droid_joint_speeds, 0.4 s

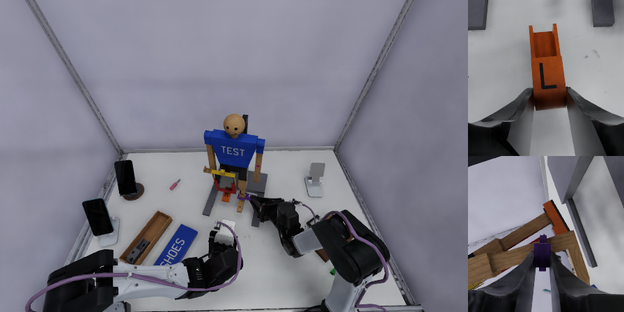R joints 23 104 29 58 1 103, 393 -104 98, 89 36 -28, -33 10 -94, 15. L joints -70 92 41 9 -49 -33, 231 6 79, 88 -20 -43, -23 -97 -2, 32. Camera -79 -18 836, 69 -1 -72, -2 -100 0

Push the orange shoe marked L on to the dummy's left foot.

[0.00, 0.00, 0.00, 0.00, 0.00, 0.00, 1.00, 0.06, 0.09, 0.12, -0.01, 0.07, 0.03, 1.00]
